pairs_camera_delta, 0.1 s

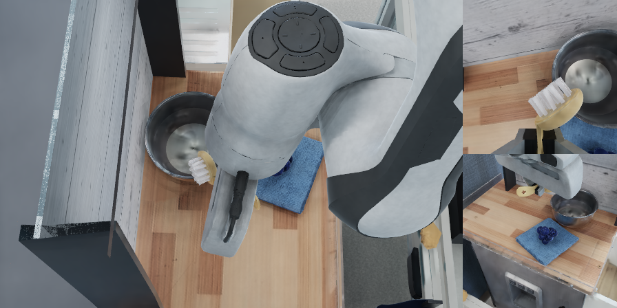R -4 33 748, -19 43 88, 19 -87 46, 3. Camera 798, 0 -37 -93

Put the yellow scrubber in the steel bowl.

position x=-17 y=-31 z=+8 rotation rx=-3.0 ry=+4.2 rz=+3.2 grip=-3
